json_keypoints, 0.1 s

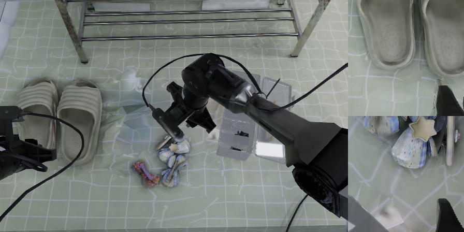R 347 17 80, 11 11 -99, 72 67 16, 24. L 237 336 168, 50 0 -86, 2 -100 1, 20. Camera 9 49 761, 45 0 -89, -1 -100 0
{"right": {"points": [333.7, 3.7, 198.7, 330.8, 2.7, 76.8, 362.5, 32.1, 83.7]}, "left": {"points": [176.6, 335.5, 271.2, 237.4, 315.7, 167.8, 236.8, 355.6, 167.5]}}

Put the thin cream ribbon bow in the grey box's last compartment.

{"right": {"points": [330.1, 16.9, 193.6, 327.8, 15.4, 71.6, 359.3, 46.9, 78.9]}, "left": {"points": [176.5, 335.4, 271.3, 237.4, 315.9, 167.9, 236.8, 355.3, 167.6]}}
